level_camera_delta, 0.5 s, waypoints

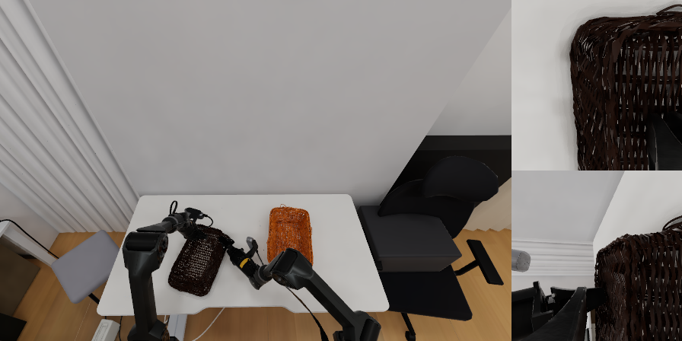R -122 1005 487, -66 22 71, 26 96 -6, 100. L -257 996 522, 8 98 21, 95 -1 -32, 7. Camera 1105, 1 73 68, 100 -1 0

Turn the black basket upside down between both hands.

R510524492494500494499 L494505497499501501499
